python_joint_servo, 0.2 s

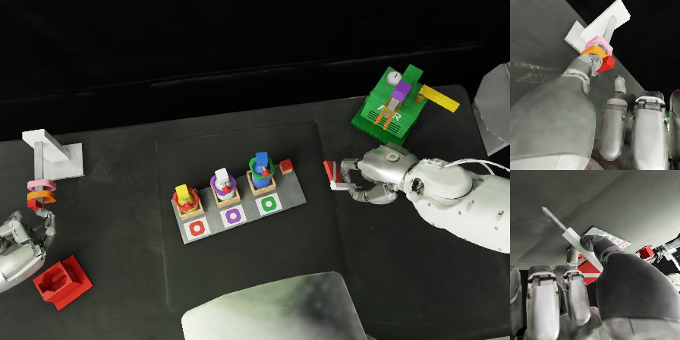R joints 113 -62 -53 99 -82 -18 3, 424 -225 77, 0 38 -93, -100 -8 -3, 9, tips -46 -86 194, -45 -101 194, -27 -76 100, -7 -79 93, 14 -82 84. L joints 106 -88 -36 89 133 -41 -35, 456 407 168, 96 -5 -27, -4 -100 4, 31, tips -47 75 196, -45 114 196, -26 77 98, -6 78 94, 16 80 88. Camera 170 25 1028, 32 -6 -94, -18 -98 0
right.servo_j([1.964, -1.090, -0.924, 1.731, -1.424, -0.317, 0.049])
right.gripper.move(0.009)
right.move_thumb(-0.046, -0.086, 0.194)
right.move_index(-0.045, -0.101, 0.194)
right.move_middle(-0.027, -0.076, 0.100)
right.move_ring(-0.007, -0.079, 0.093)
right.move_little(0.014, -0.082, 0.084)
left.servo_j([1.847, -1.536, -0.635, 1.562, 2.328, -0.721, -0.602])
left.gripper.move(0.031)
left.move_thumb(-0.047, 0.075, 0.196)
left.move_index(-0.045, 0.114, 0.196)
left.move_middle(-0.026, 0.077, 0.098)
left.move_ring(-0.006, 0.078, 0.094)
left.move_little(0.016, 0.080, 0.088)

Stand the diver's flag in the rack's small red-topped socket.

right.servo_j([1.787, -1.013, -0.772, 1.671, -1.200, -0.467, 0.122])
right.gripper.move(0.000)
right.move_little(0.014, -0.082, 0.085)
left.gripper.move(0.033)
left.move_middle(-0.026, 0.077, 0.099)
